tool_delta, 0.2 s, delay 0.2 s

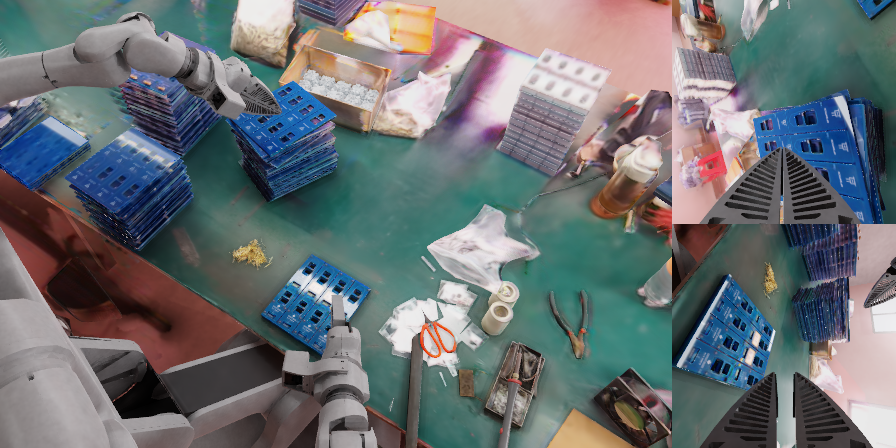R -1 964 499, -3 42 91, 5 -91 42, 20. L -133 832 907, 60 74 32, -67 68 -31, 0. Camera 1089, 0 81 58, 100 0 0

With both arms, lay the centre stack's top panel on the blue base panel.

R505504501497501498508 L472489507500499501500
